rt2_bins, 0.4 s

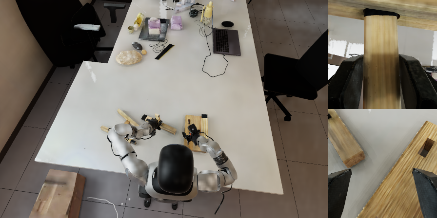R 309 -78 83, 66 45 -60, 57 -82 1, 52. L 368 90 61, 69 -38 -62, 36 92 -17, 26. Camera -146 40 1057, 52 3 -86, 9 -100 3

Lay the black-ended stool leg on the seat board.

0 139 167 125 124 136 183 84 128 128 128 128 128 128 255
